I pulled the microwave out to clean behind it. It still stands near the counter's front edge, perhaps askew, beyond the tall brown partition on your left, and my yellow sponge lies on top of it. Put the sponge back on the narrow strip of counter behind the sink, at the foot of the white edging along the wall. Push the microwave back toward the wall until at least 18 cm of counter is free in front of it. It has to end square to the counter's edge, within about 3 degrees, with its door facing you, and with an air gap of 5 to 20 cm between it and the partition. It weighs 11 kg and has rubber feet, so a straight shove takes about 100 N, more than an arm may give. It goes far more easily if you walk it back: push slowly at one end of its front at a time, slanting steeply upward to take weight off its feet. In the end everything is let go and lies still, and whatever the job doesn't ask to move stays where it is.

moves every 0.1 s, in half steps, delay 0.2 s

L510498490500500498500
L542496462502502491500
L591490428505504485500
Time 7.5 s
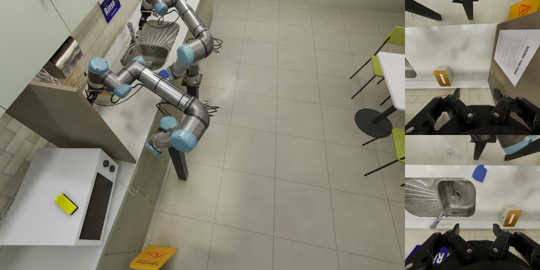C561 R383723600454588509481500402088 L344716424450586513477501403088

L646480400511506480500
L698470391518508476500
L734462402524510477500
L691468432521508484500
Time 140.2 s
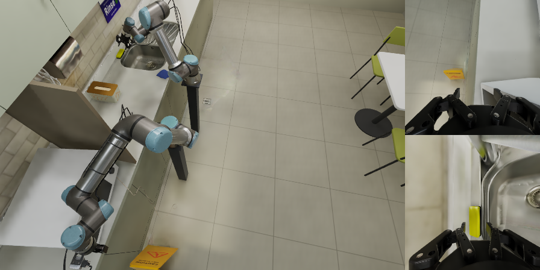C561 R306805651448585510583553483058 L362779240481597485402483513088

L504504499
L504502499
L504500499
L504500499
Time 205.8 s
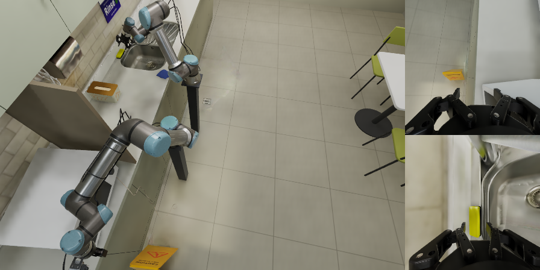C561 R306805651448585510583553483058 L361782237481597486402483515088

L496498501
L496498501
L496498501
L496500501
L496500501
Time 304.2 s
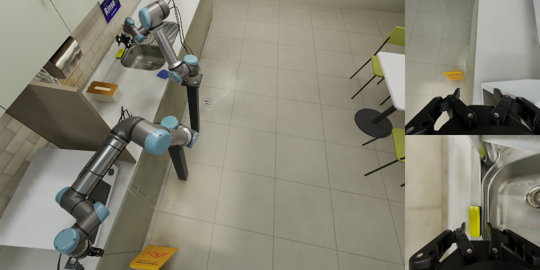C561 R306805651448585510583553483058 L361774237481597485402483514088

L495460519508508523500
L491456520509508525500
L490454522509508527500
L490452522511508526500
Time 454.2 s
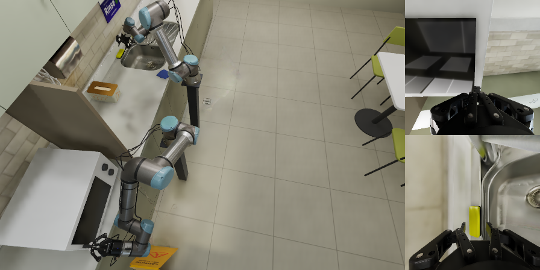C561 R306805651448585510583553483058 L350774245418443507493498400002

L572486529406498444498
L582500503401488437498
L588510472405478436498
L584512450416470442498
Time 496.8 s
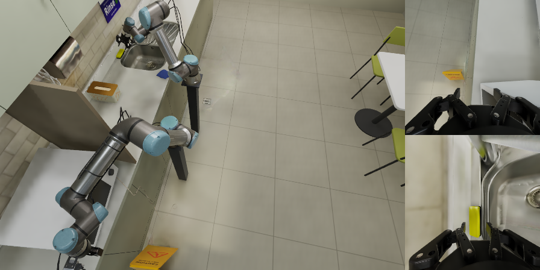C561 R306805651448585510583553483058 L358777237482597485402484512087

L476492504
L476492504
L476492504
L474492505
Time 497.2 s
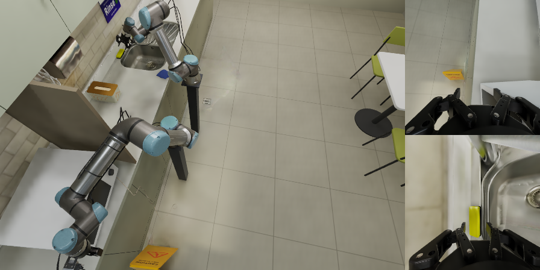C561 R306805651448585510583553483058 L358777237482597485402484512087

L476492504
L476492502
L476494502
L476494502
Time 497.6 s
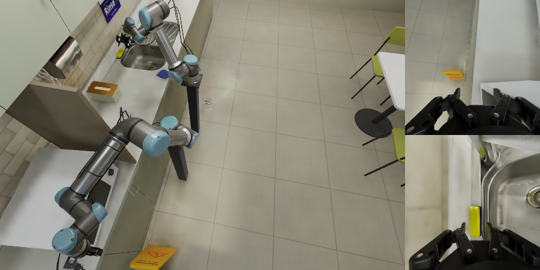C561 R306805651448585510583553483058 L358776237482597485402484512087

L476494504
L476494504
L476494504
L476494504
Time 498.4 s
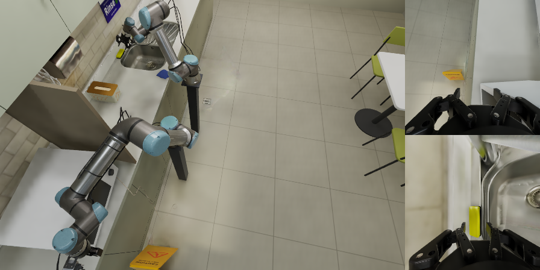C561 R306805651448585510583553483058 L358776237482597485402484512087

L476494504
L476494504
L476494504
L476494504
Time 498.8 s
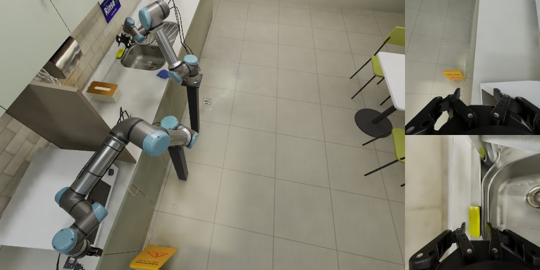C561 R306805651448585510583553483058 L358776237482597485402484512087

L476494504
L476494504
L476494504
L474494503
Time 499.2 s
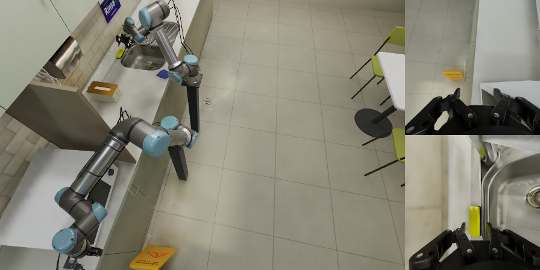C561 R306805651448585510583553483058 L358776237482597485402484512087

L474494503
L474494503
L474494503
L500500500500500500500
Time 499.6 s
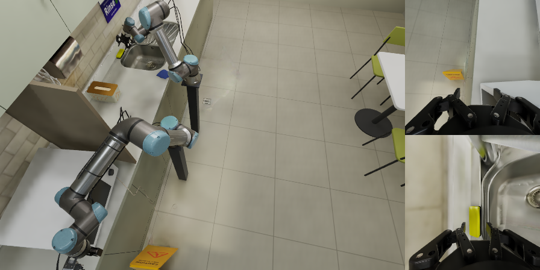C561 R306805651448585510583553483058 L358776237482597485402484512087

hold
L502500500
L504498501
L513502502
L519502503
L527502501
L524510500
L518518501
L513528502
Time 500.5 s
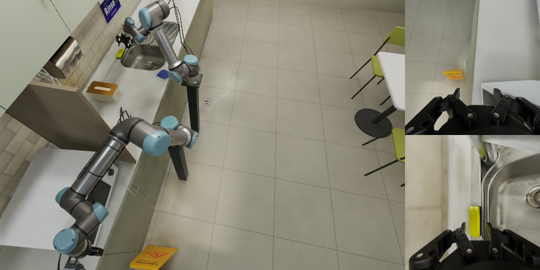C561 R306805651448585510583553483058 L359777237482597485402484512088

L509534502
L506528501
L506530501
L506530501
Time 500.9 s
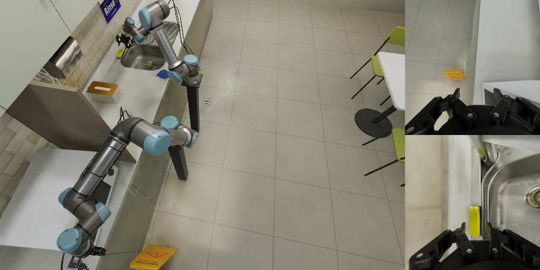C561 R306805651448585510583553483058 L360779237482597485402484512088

L504530501
L504528501
L504528501
L504526501
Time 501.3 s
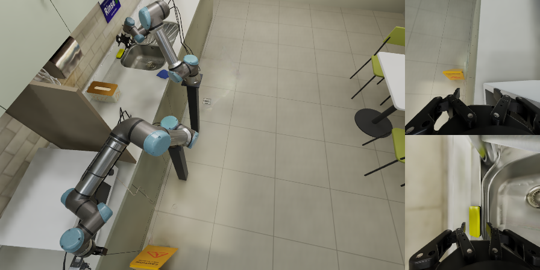C561 R306805651448585510583553483058 L361783238482597485402484512088

L504524501
L504522501
L504522501
L504520501
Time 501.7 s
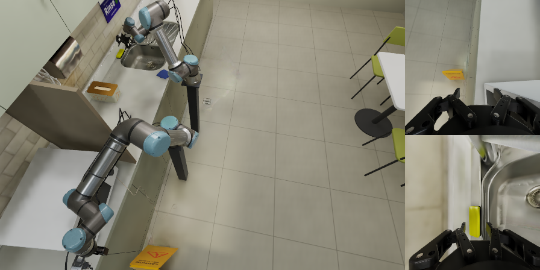C561 R306805651448585510583553483058 L361786238482597485402484512088

L504518501
L504516501
L504514501
L504512501
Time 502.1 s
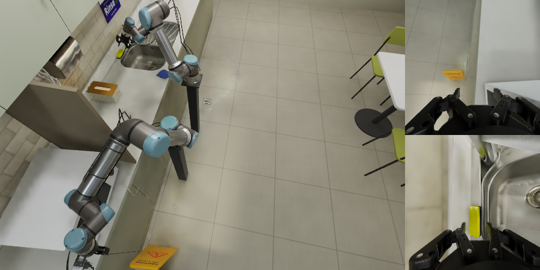C561 R306805651448585510583553483058 L361788238482597485402484512088

L504512499
L502512500
L502512500
L502510502
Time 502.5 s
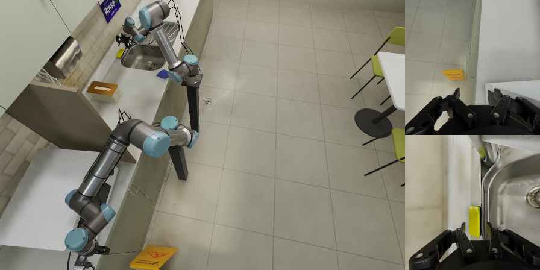C561 R306805651448585510583553483058 L361789238482597485402484512088

L504510501
L504510501
L504510501
L502510502
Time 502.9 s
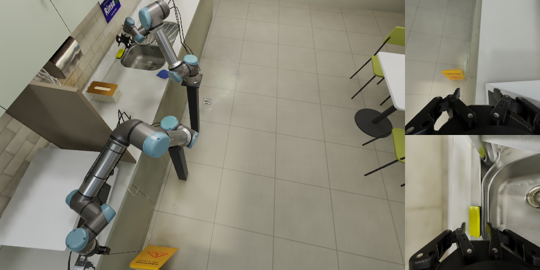C561 R306805651448585510583553483058 L361790238482597485402484512088

L502512502
L502512500
L502510500
L502508500
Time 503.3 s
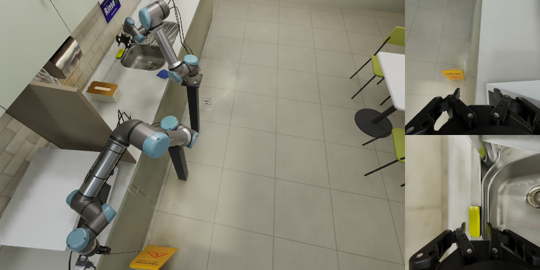C561 R306805651448585510583553483058 L361791238482597485402484512088

L504506501
L504504501
L504502501
hold
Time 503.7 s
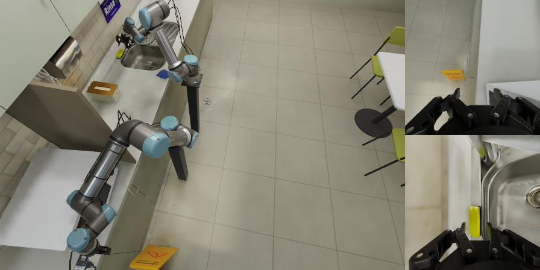C561 R306805651448585510583553483058 L361792238482597485402484512088

hold
hold
hold
hold
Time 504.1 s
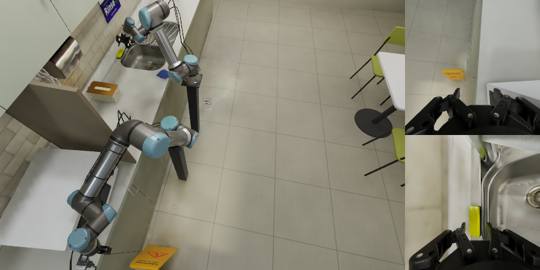C561 R306805651448585510583553483058 L361793238482597485402484512088

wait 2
L494498499
L484496499500502502500
L479496498
L479498498
L484502499
L490506500
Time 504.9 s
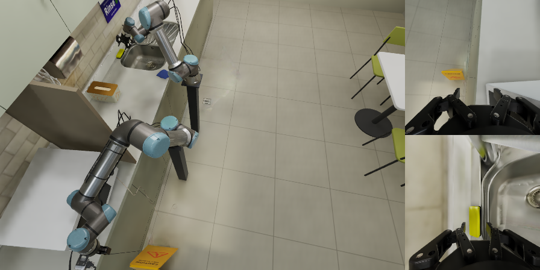C561 R306805651448585510583553483058 L361791238482597485402484512088

L494506501
L496506501
L496504503
L498504502
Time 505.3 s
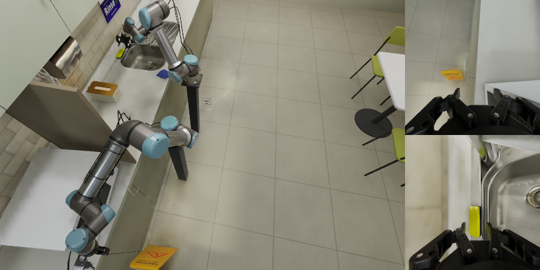C561 R306805651448585510583553483058 L359791238481597485402483513088

hold
hold
hold
L500500500
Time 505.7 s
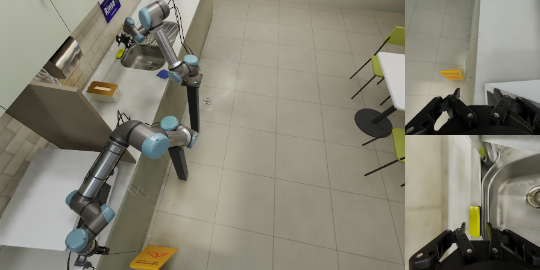C561 R306805651448585510583553483058 L359792238481597485402483513088

L498500500
L498498500
L496498501
L496498499
L496498499
L496496499
L498494498
L498494498
L498494498
L498492498
L498492498
L496492499
L496492499
L496492499
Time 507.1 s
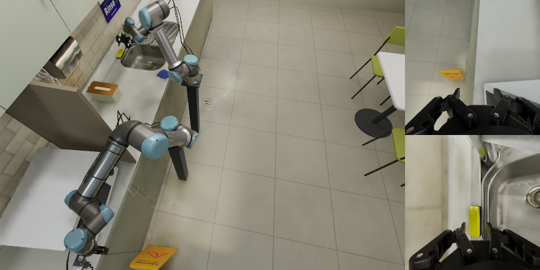C561 R306805651448585510583553483058 L358791238481597486402483513088

L496492499
L496492499
L496490499
L494490499
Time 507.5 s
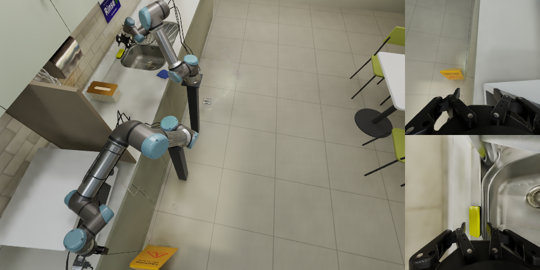C561 R306805651448585510583553483058 L358791238482597486402483513087

L494490499
L494490499
L494490499
L494490499
L494490499
L494490499
L492488501
L492488501
L492488501
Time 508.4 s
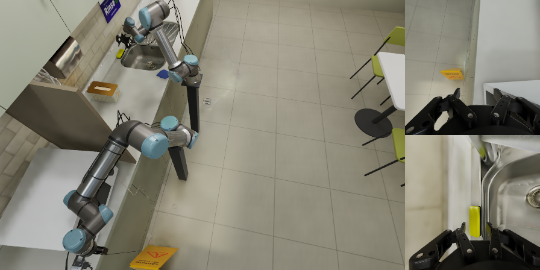C561 R306805651448585510583553483058 L358790238482597486402484512087

L492486499
L492486499
L492486499
L492486499
L492486499
L490486500
L490484500
L490484500
L490484500
L490484500
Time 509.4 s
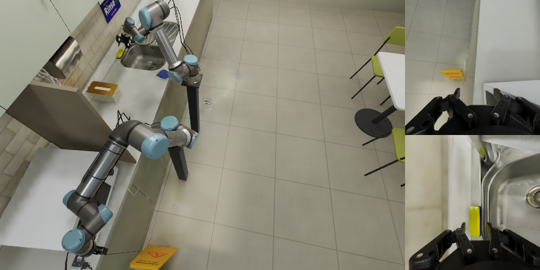C561 R306805651448585510583553483058 L358790238482597486402484512087

L490484500
L490484500
L490486500
L490486502
L490486502
L490488502
L490488502
L490490502
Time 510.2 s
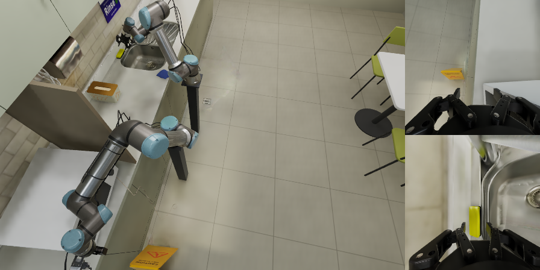C561 R306805651448585510583553483058 L358789238482597486402484512087

L490490502
L490490502
L490490502
L490490502
L490490502
L490490502
L490490502
L490490502
L490490502
L490488502
L488488500
L488486500
L488486500
L488486500
L488486500
L488486500
L488486500
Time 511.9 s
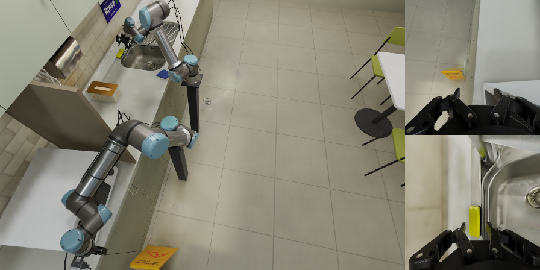C561 R306805651448585510583553483058 L358788238483597486402484512087

L488484500
L488484500
L486484501
L486484501
L486482501
L486482501
L486482501
L486482501
L486482501
L486482501
L484482501
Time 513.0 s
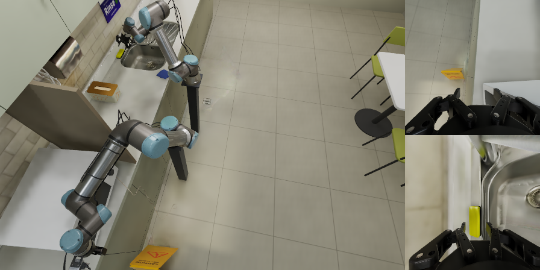C561 R306805651448585510583553483058 L358787238483597486402484512087

L500500500500500500500
hold
L502510500
L502510500
L508510501500500500474
L516508499500500500474
L516496501500500500474
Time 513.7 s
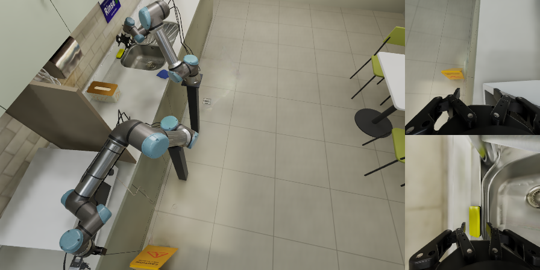C561 R306805651448585510583553483058 L358787238483597486402484512087

L514482499
L510468500500500500488
L508458501
L504452499
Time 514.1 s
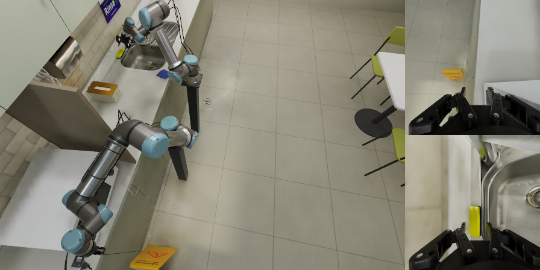C561 R306805651448585510583553483058 L359788238483598486402484512061

L504450499
L504450499
L504448499
L504460499
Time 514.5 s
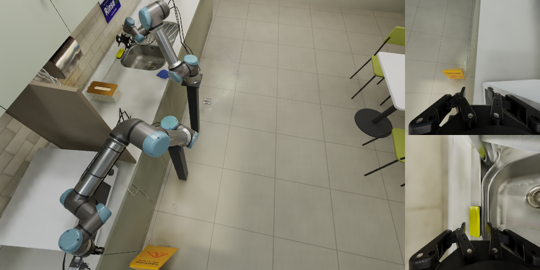C561 R306805651448585510583553483058 L360783238483598486402484512062

L504470497
L504480497
L502488498
L502492498
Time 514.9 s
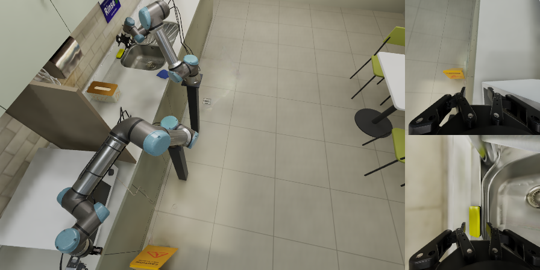C561 R306805651448585510583553483058 L360778238483598487402484512062

L502494500
L502494500
L504496499
hold
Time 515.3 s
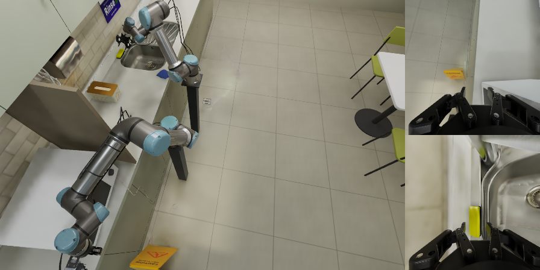C561 R306805651448585510583553483058 L360778238483598486402484512062

hold
hold
L494500501
L482496501498500502500
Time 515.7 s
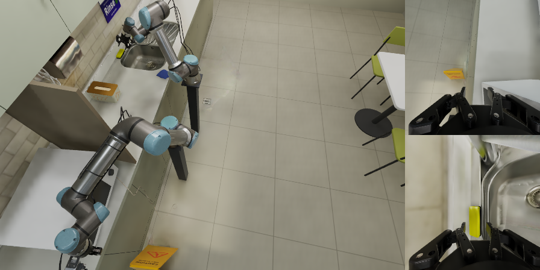C561 R306805651448585510583553483058 L360777238483597486402484512062

L478494502
L478494502
L482494501
L488496500
L492496499
L496498499
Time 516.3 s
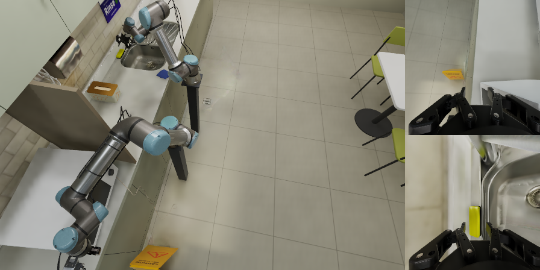C561 R306805651448585510583553483058 L358776238482597486402484512062

hold
hold
hold
hold
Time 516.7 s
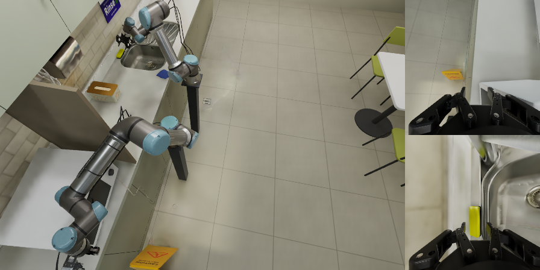C561 R306805651448585510583553483058 L357776238481597485402483512062

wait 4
L500502500
hold
L498500500
hold
L496500501
L496500501
L494498501
L494498501
L496498501
L496500501
hold
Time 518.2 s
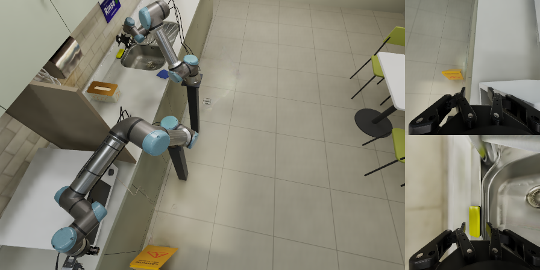C561 R306805651448585510583553483058 L357776238481597485402483512062

L496500501
hold
hold
L498500500
L498500500
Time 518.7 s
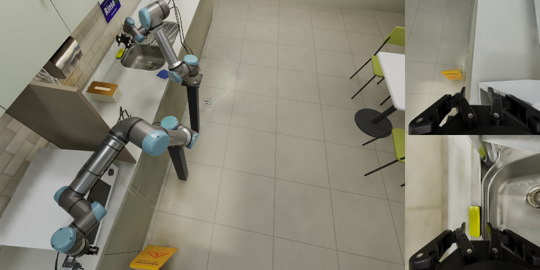C561 R306805651448585510583553483058 L356776238481597485402483512062

L498500500
L498500500
L496500501
hold
hold
L498500498
L498500498
L496500499
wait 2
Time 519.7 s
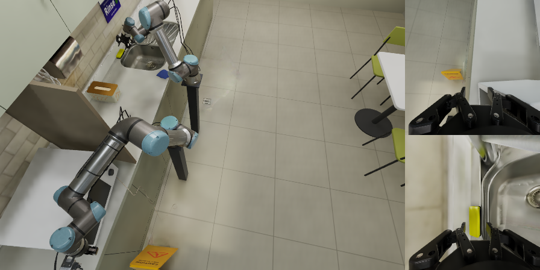C561 R306805651448585510583553483058 L355776238482597485402483512062

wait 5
L496500503
L496500503
L494500501
L494500501
L494500501
L494500501
L492500503
L492500503
L492500503
L492500503
L492500503
L491500504
L491500504
L491500504
L491500504
L491500504
L491500504
L491500504
L491500504
L491500504
L491500504
L491500504
L491500504
L491500504
L491500504
L491500504
L491500504
L491500504
L491500504
L489500504
L489500504
L489500504
L489500504
L489500504
L486500503
L486500503
L486500503
L487500504
L485500505
L485500505
L485500505
L485500505
L485500505
L484500503
L484500503
L484500503
L485500505
L485500505
L485500505
L485500505
L485500505
L485500505
L485500505
L485500505
L485498505
L485498505
L485498505
L485498505
L485498505
L485498505
L485498505
L485498505
L485498505
L485498505
L485498505501502504505
L485498505501502504505
L485498505501502504505
L485498505501502504505
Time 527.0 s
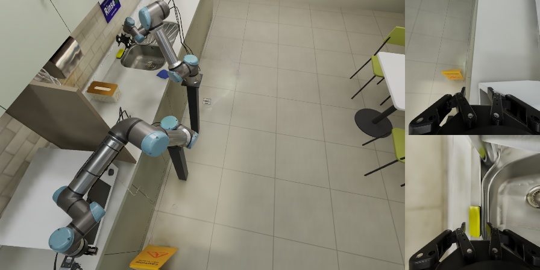C561 R306805651448585510583553483058 L355776238482597485402484512061

L483498505
L481496506
L481496506
L481496506
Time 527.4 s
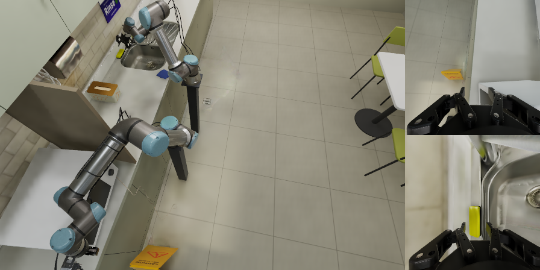C561 R306805651448585510583553483058 L355776238482597485402483512065

L483496505
L483496505
L483496505
L483496505
L481496506
L481496506
L483496505
L483496505
L483496505
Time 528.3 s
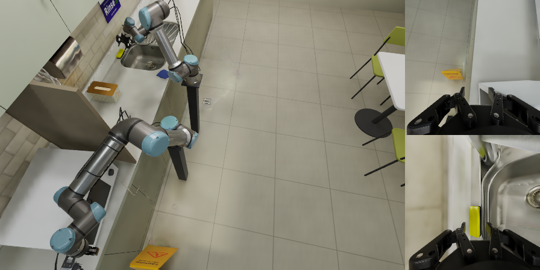C561 R306805651448585510583553483058 L356776238482597486402483512065

L483496505
L482496503
L481496506
L481496506
L483496505498502502505
L483496505498502502505
L483496505498502502505
L483496505498502502505
L479494506
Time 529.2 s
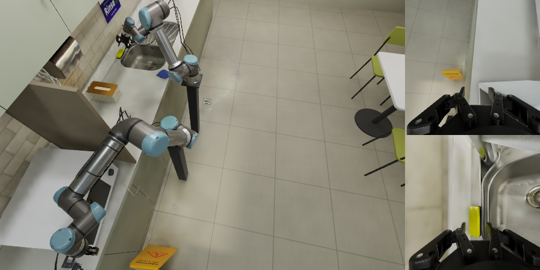C561 R306805651448585510583553483058 L356776238482597486402483512065

L477492506
L479492506
L479492506
L479492506
L478494504
L478494504
L478494504
L478494504
L478494504
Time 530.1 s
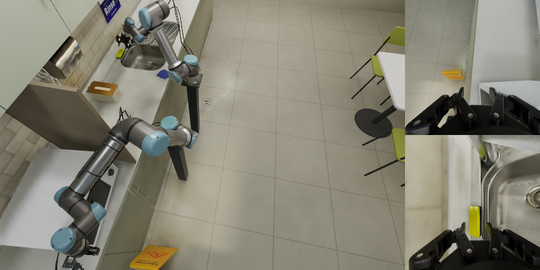C561 R306805651448585510583553483058 L356777238482597485402484512069

L478494504
L477494506
L479492506
L479494506
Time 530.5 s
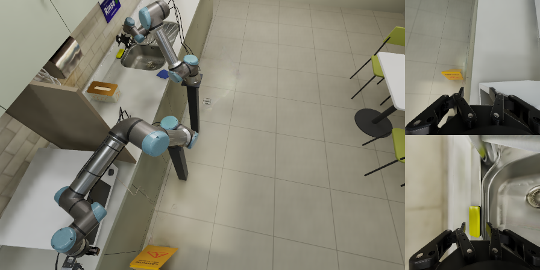C561 R306805651448585510583553483058 L356777238482597485402483512070

L478494504
L478494504
L478494504
L477494506
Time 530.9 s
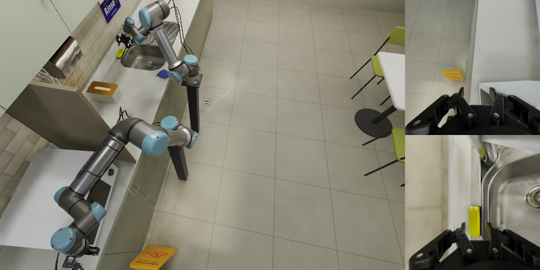C561 R306805651448585510583553483058 L356777238482597485402484512069

L479494506
L479494506
L478494504
L478494504
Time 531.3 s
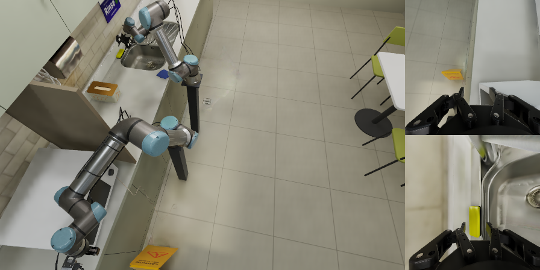C561 R306805651448585510583553483058 L356777238482597485402484512069

L478494504
L477494506
L479494506
L478494504
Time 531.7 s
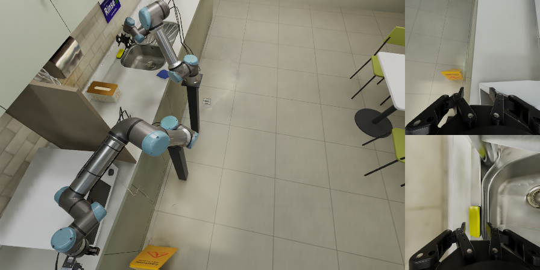C561 R306805651448585510583553483058 L356777238482597485402483512070

L478494504
L478494504
L478494504
L478494504
